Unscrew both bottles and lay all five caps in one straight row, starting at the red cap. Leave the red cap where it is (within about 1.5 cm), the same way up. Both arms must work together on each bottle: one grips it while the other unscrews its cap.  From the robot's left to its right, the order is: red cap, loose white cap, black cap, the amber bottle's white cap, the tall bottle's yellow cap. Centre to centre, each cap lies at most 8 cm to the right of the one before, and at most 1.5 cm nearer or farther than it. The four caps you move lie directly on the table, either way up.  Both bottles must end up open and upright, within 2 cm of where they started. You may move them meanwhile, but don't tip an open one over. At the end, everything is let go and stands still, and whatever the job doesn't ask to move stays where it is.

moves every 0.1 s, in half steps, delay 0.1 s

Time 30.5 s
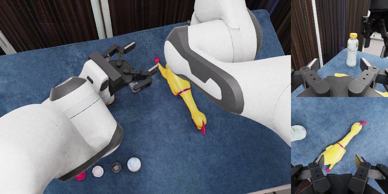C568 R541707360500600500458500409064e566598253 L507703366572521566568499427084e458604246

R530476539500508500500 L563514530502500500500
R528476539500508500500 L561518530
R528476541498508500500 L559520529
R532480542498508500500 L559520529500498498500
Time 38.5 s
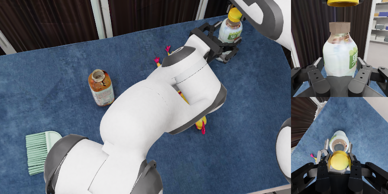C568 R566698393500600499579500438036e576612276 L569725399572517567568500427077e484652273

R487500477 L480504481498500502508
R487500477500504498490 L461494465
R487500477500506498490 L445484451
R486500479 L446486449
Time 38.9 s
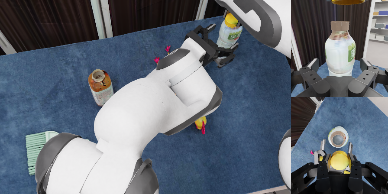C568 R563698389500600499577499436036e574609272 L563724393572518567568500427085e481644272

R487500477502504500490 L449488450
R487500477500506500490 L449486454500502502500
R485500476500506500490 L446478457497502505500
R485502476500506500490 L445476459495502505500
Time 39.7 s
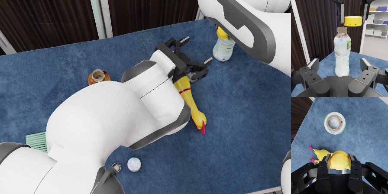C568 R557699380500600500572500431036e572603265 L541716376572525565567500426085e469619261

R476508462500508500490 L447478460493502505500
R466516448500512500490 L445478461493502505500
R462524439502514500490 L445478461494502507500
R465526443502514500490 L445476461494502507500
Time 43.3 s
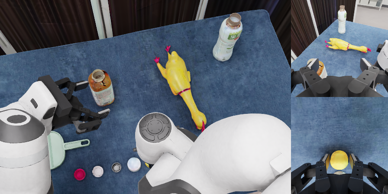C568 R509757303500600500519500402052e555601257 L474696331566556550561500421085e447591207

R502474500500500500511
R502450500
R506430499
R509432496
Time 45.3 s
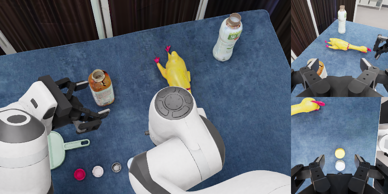C568 R516724305500600500519500402062e563592223 L474696331566556550561500421085e447591207

hold
hold
hold
hold
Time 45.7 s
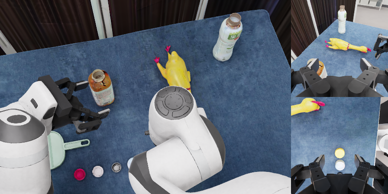C568 R516724305500600500519500402062e563592223 L474696331566556550561500421085e447591207

hold
hold
hold
hold
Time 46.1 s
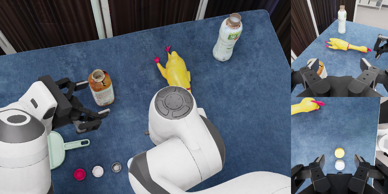C568 R516724305500600500519500402062e563592223 L474696331566556550561500421085e447591207

hold
hold
hold
hold
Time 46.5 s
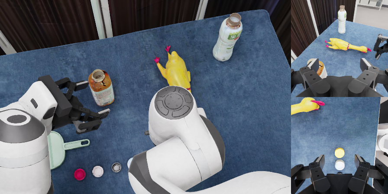C568 R516724305500600500519500402062e563592223 L474696331566556550561500421085e447591207

done
